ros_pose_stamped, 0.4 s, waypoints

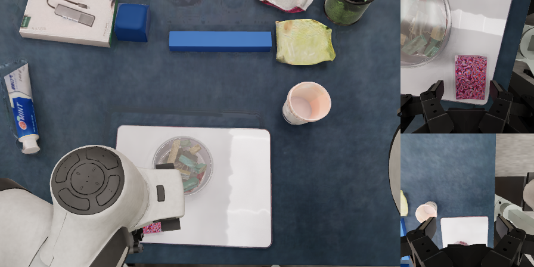R 328 -251 306, -2 -1 -100, -100 -1 2, 85. L 262 101 50, 1 1 -100, -98 -17 -1, 68. Camera 192 -13 781, 28 2 -96, 6 -100 0
right_pose: {position: {x: 0.3276, y: -0.2507, z: 0.3056}, orientation: {x: 0.712, y: -0.702, z: -0.002, w: 0.009}}
right_gripper: {position: 0.0850}
left_pose: {position: {x: 0.2618, y: 0.1012, z: 0.0505}, orientation: {x: -0.766, y: 0.643, z: 0.001, w: 0.006}}
left_gripper: {position: 0.0679}

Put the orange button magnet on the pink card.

left_pose: {position: {x: 0.2799, y: 0.1581, z: 0.0676}, orientation: {x: -0.766, y: 0.643, z: 0.003, w: 0.002}}
left_gripper: {position: 0.0659}
